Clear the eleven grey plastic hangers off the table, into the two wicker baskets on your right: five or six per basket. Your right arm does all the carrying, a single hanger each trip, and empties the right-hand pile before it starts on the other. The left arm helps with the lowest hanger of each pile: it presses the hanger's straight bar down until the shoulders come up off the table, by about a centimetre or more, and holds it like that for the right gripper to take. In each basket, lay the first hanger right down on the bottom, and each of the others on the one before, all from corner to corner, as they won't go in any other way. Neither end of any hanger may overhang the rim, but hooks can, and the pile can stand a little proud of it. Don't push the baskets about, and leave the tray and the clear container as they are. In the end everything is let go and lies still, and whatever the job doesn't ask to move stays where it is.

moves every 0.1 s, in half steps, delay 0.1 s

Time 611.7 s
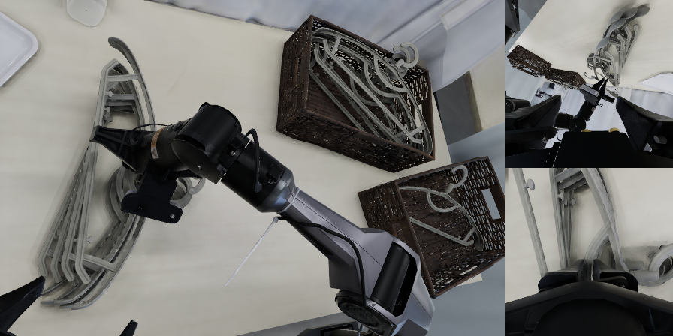C558 R520644297479596517596523487013 L508610245551557564415528544099

R501488499
R501488499
R500490500
R500494500
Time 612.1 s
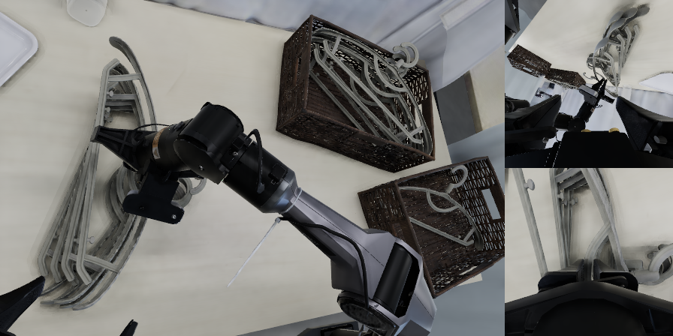C558 R520643297479596517596524487013 L508610245551557564415528544099

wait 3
R515492519497514503490
R530482538496528507490
R556468566494550513490
R578458592492566517490
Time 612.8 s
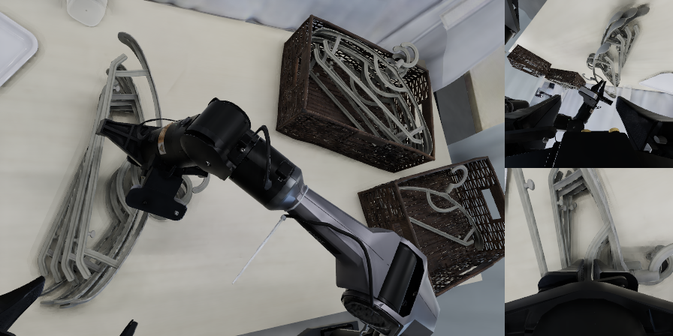C558 R522640300478596519595525480013 L508610245551557564415528544099

R595454601490578520490
R603452601490582523490
R608450592489584525490
R611450586490584526490
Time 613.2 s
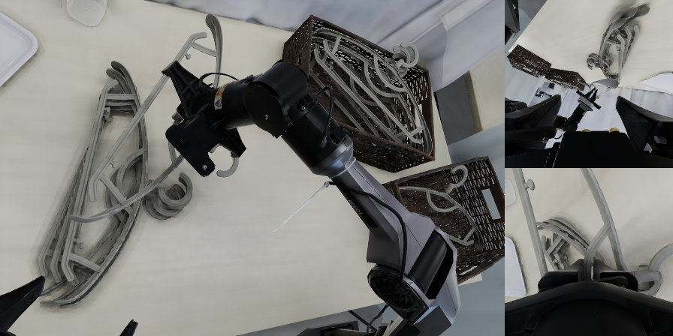C558 R538632316478594525575533442013 L508610245551557564415528544099

R615450579490582529490
R617450573490582529490
R620450567492582530490
R621450563493582532490
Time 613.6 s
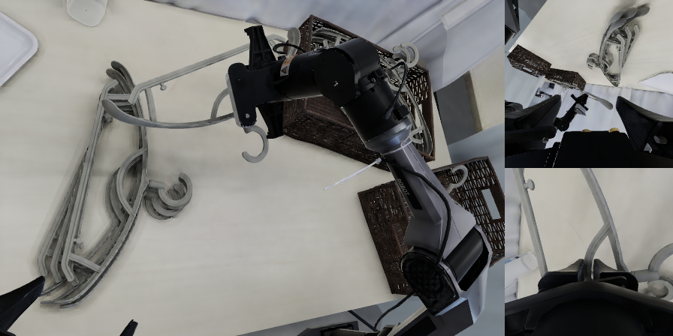C558 R557624330478593531536537414013 L508610245551557564415528544099

R623450554493582534490
R624450550493582534490
R626448546495582536490
R627448539496580537490
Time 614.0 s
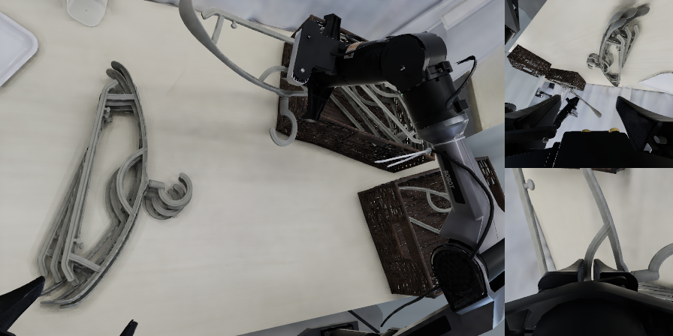C558 R578615339480590538488536408013 L508610245551557564415528544099

R626450527495578539490
R624454520496578540490
R620460514495578541490
R617462508495578544490
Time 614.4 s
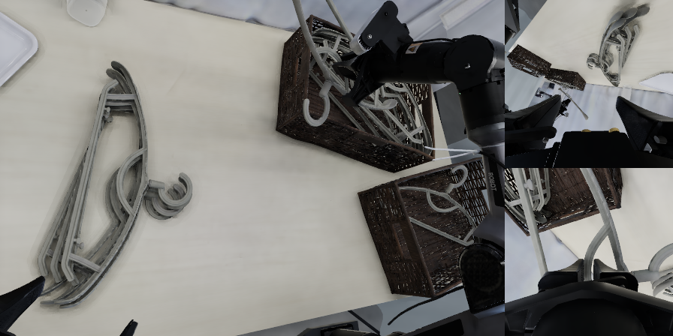C558 R600607343482588545443527423013 L508610245551557564415528544099

R609470504494576546490
R602476500493574547490
R596482498493572550490
R593488495491572551490
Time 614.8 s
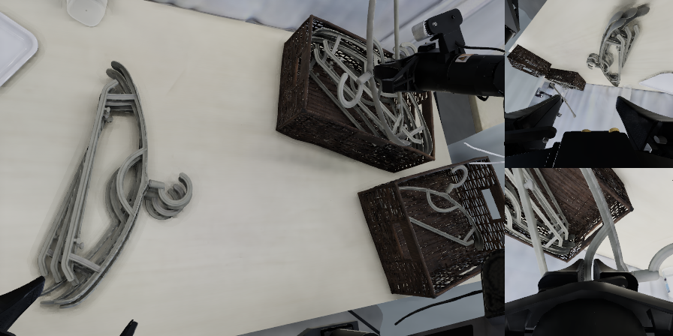C558 R619602343482585549411508454013 L508610245551557564415528544099

R596492492493572550490
R599494492493572550490
R607496489495574547490
R614496487498576547490
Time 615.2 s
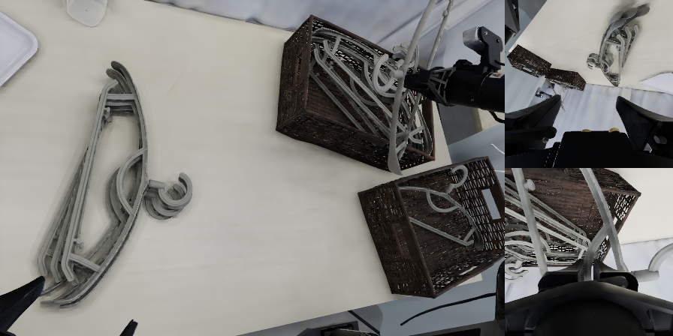C558 R635602341481584551402481494012 L508610245551557564415528544099

R621498482500576545490
R626498479501578544490
R632500473504578541490
R631500468505578539490
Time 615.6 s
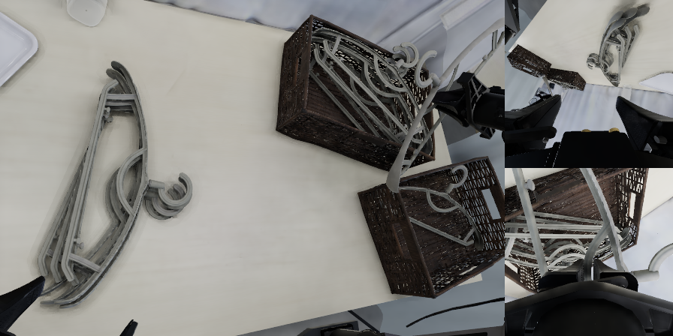C558 R655603336484582556416460535012 L508610245551557564415528544099

R634502462506578538490
R634502456508578536490
R635504446509580535490
R637506438509582535490
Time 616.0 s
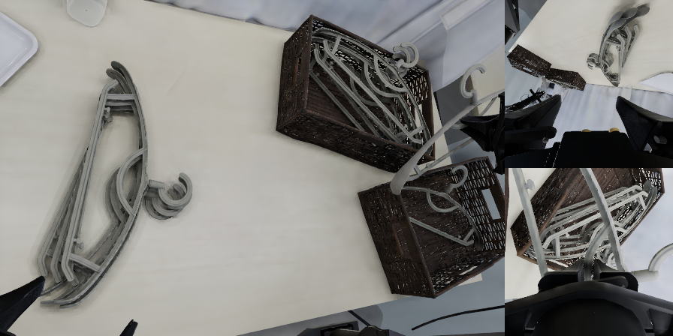C558 R676604328494579561449445566012 L508610245551557564415528544099

R640514425510582531490
R644518412510582528490
R634526405505574521490
R625532403504566514490
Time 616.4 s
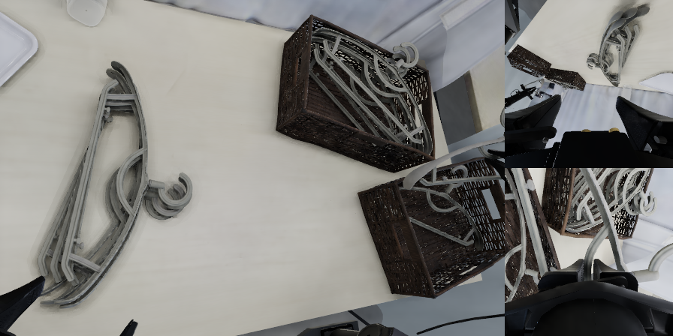C558 R698607314508578562492439579012 L508610245551557564415528544099

R598528418499550507490
R574526432496538502490
R546514461499522499490
R527508482500512497490
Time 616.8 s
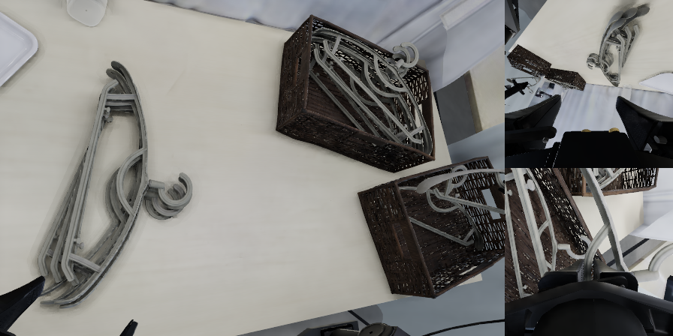C558 R712612301520580557517440578012 L508610245551557564415528544099

R517500493501506496490
R514498496
R513498498
R513498498
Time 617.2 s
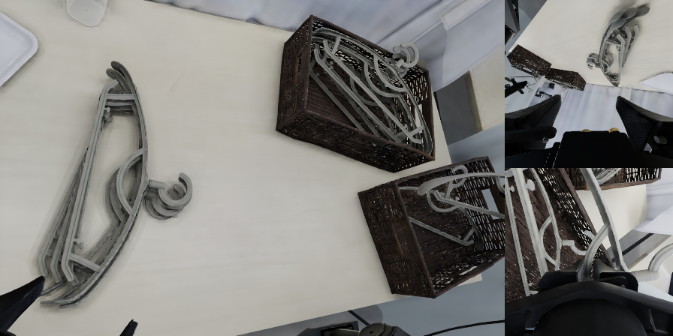C558 R713613299521580556519440578012 L508610245551557564415528544099

R513498498
R507500498
R504500498
hold
